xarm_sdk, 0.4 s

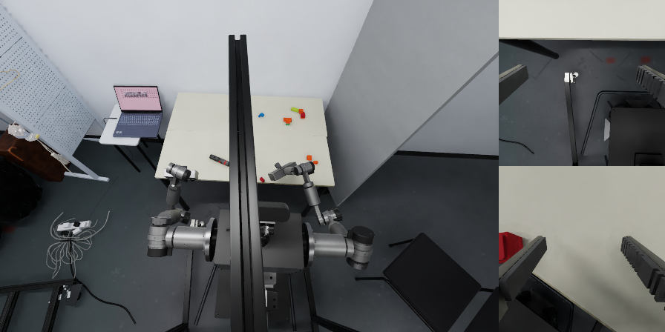R 517 -99 58, 42 30 -86, 56 -83 -2, 63. L 397 414 151, 30 3 -95, 1 -100 -2, 92. Camera -159 28 1338, 48 2 -87, 5 -100 0
right.set_servo_cartesian([517.0, -99.0, 58.3, -178.7, -31.1, 33.4])
right.set_gripper_position(583)
left.set_servo_cartesian([396.8, 413.6, 150.8, -178.6, -17.4, 0.3])
left.set_gripper_position(850)

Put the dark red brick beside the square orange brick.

right.set_servo_cartesian([467.2, -31.1, 56.8, -180.5, -29.9, 40.3])
right.set_gripper_position(586)
left.set_servo_cartesian([397.0, 411.5, 151.8, -178.6, -17.3, 0.3])
